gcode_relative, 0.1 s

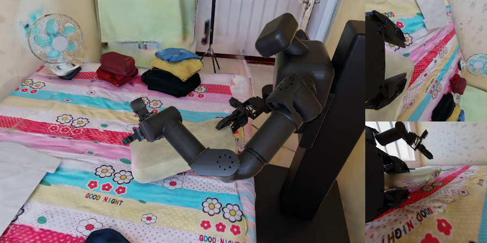R 251 -27 91, 65 67 -36, -29 -22 -93, 39. L 602 180 167, 59 -39 -71, -55 -84 0, 82. Camera 174 968 969, 20 -75 -63, -97 -26 1

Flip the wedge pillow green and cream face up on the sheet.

T1 G91 G1 X0.4 Y1.9 Z4.5 A-1.5 B-1.7 C0.8 S0.0
T2 G91 G1 X-0.3 Y11.7 Z5.4 A-0.9 B-1.4 C0.4 S82.4
